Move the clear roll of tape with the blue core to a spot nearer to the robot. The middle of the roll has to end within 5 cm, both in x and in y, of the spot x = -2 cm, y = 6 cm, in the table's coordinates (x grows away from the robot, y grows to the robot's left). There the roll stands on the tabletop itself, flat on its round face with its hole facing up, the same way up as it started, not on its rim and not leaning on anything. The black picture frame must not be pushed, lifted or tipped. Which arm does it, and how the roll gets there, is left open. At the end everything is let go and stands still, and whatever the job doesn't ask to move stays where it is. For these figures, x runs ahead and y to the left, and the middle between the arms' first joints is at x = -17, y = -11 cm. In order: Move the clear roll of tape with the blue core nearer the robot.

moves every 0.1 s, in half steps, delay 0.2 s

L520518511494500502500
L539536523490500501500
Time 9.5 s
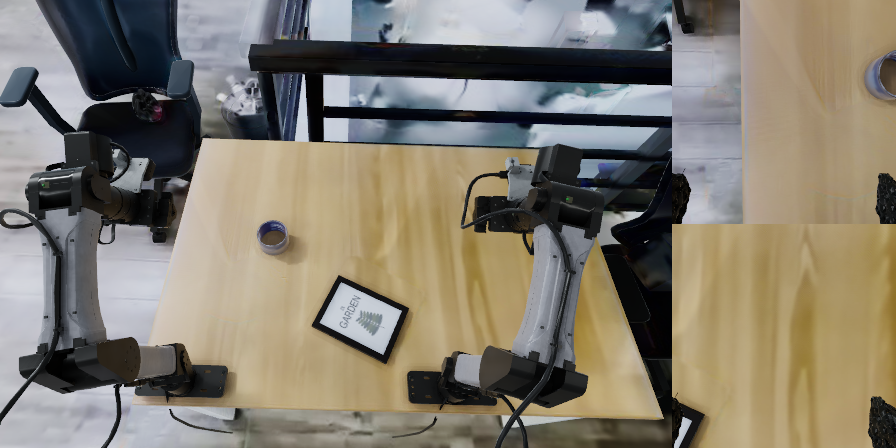C559 R591666353502588547600500496094 L413669355505591542600496496094

L569566542482498501491
L581590555476494502491
L586602566472490505489
L586602568475486507493
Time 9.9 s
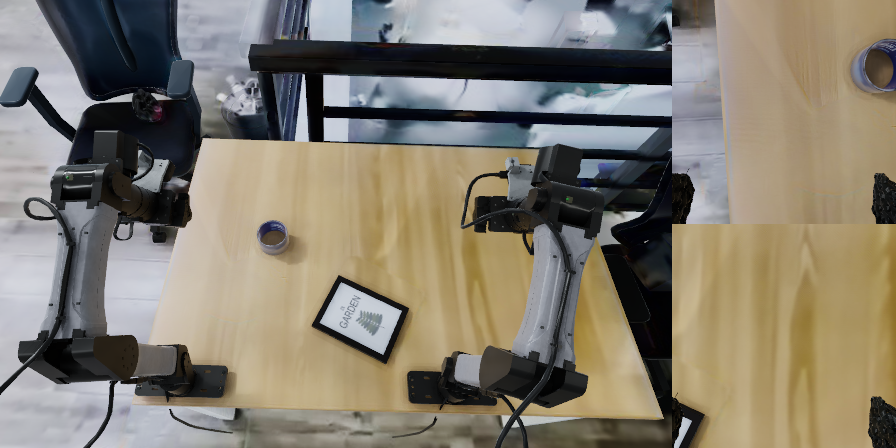C559 R591666353502588547600500496094 L422675357508593535600495492088

L583602569477484506490
L583602565477484506494
L581602563477486506491
L583598565479488508493
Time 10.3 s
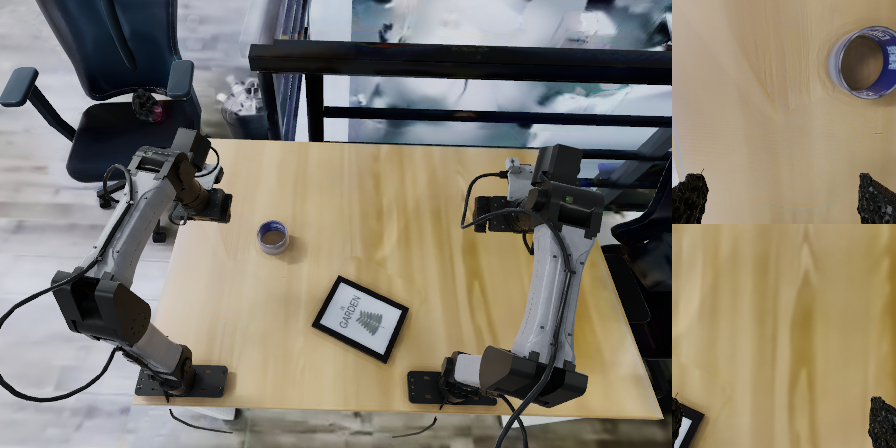C559 R591666353502588547600500496094 L439694367506598517600496492075

L572590560485490506492
L561586550485490506495
L537570531489490505495
L522556521490492503500
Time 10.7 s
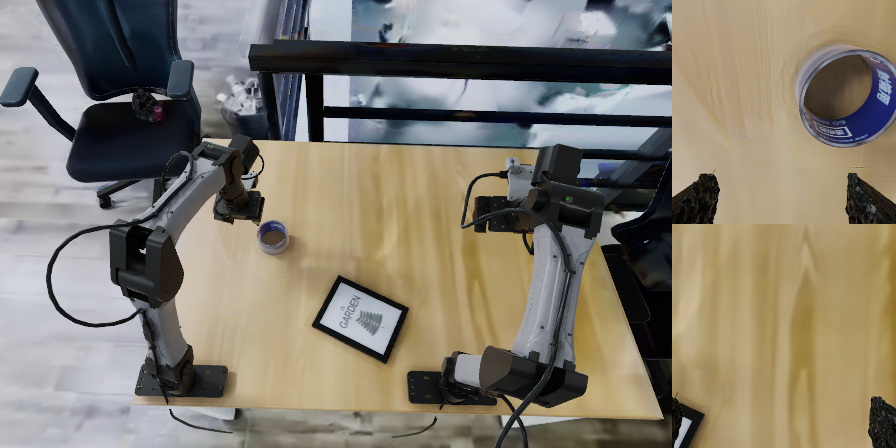C559 R591666353502588547600500496094 L452712375503600503600497495064

L510530508494494502500
L507512504
L505502503
L504502501
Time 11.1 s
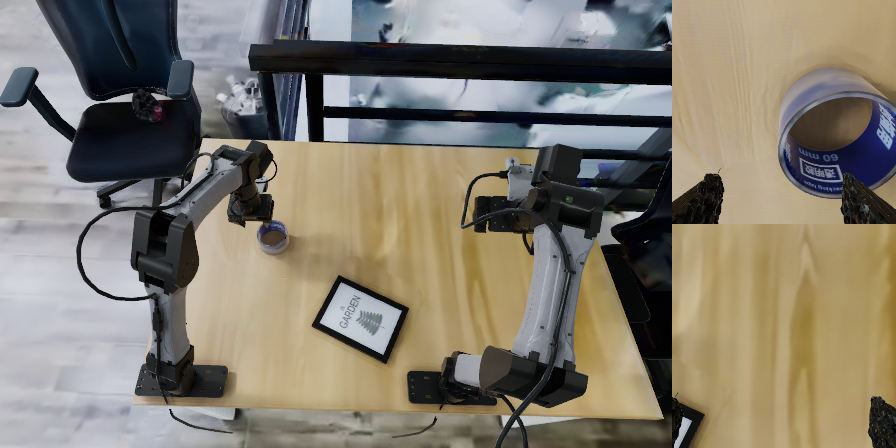C559 R591666353502588547600500496094 L456721379502600499600498498061

L504502499
L504502499
L503502497
L503502495
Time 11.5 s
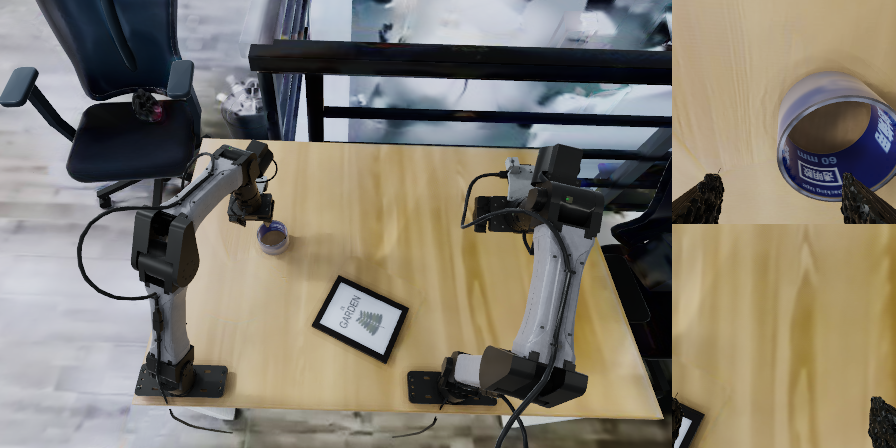C559 R591666353502588547600500496094 L456721379502600500600498499061

L500502494
L500500492
L498500492
L498500492
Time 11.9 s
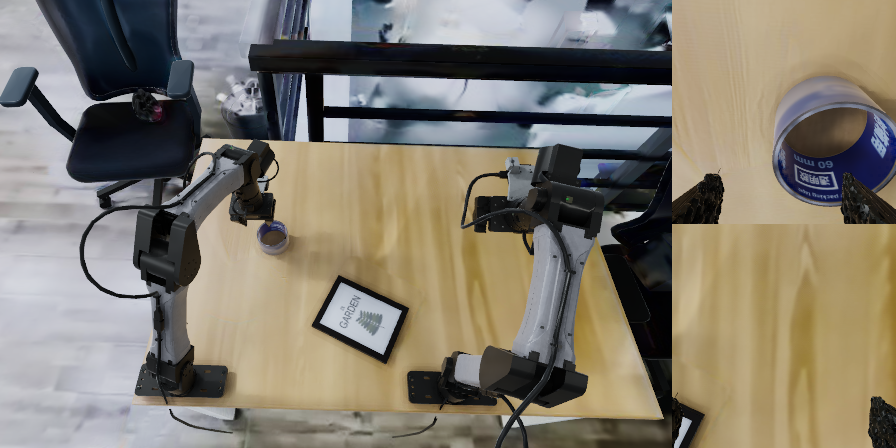C559 R591666353502588547600500496094 L457721380502600500600498499061

L498500492
L498500494
L497500497
hold
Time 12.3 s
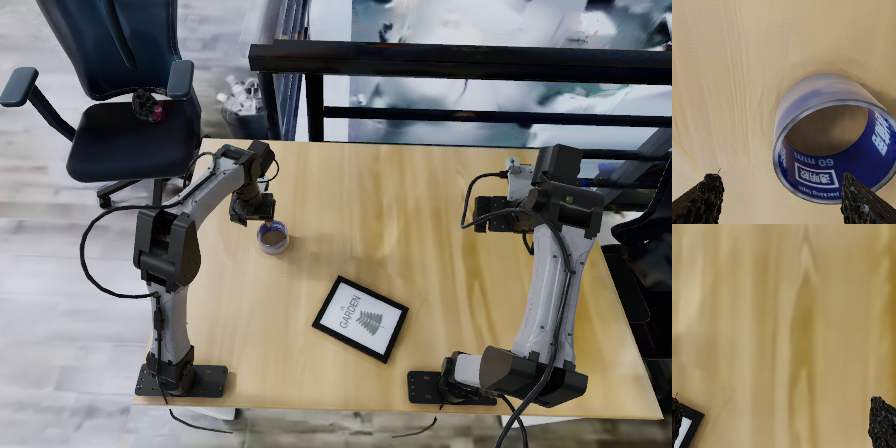C559 R591666353502588547600500496094 L456721379501600499600499499061

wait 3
L499526496
L499552490
L499576488
L500584494
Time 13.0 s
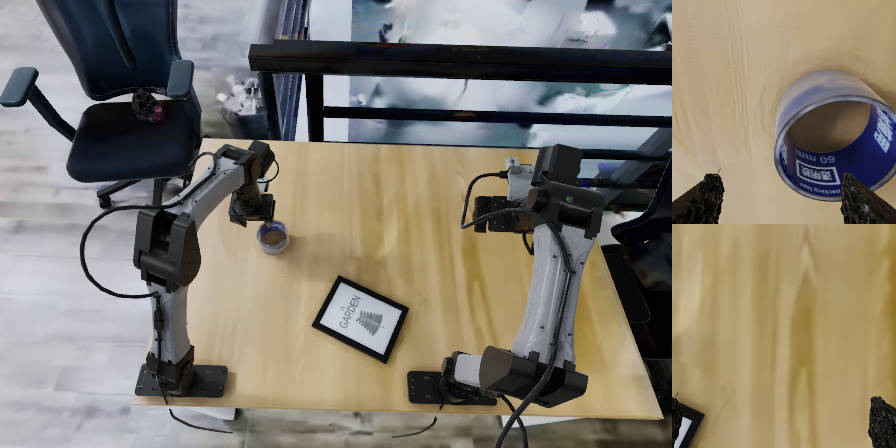C559 R591666353502588547600500496094 L456722378501600498600499499061

L507566511510500497500
L509552518512500497500
L509538518510500497500
L506528513508500498500
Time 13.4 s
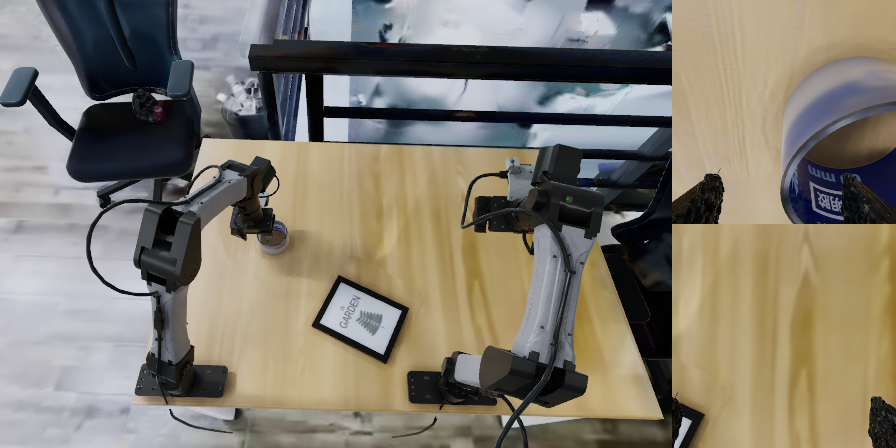C559 R591666353502588547600500496094 L455733375500600494600500499061

L505520509506500498460
L502518506506500498460
L501516504504500499460
L501516502504500499479
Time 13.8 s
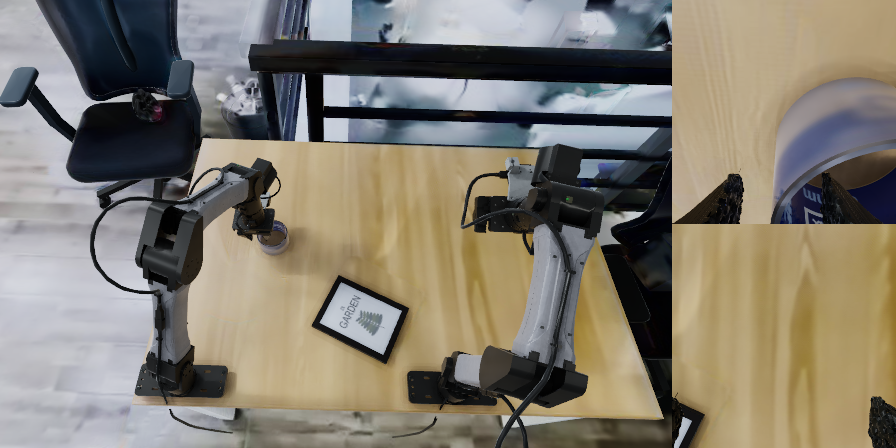C559 R591666353502588547600500496094 L456735377501600497600499499031

L501514502504500499494
L502514499502500499495
L501514498502500499495
L501514498502500499495
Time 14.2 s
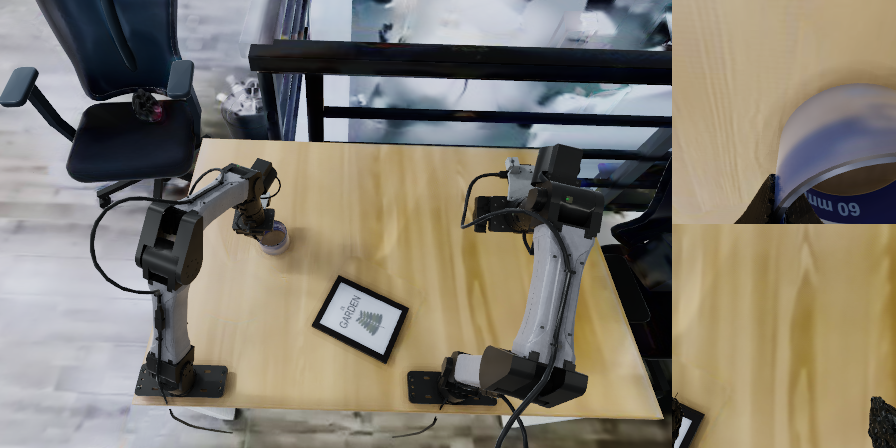C559 R591666353502588547600500496094 L456735377501600497600499499006

L501492496
L501470496
L499454488
L499436482
L499436482
L498438486
L500446494
L499452498
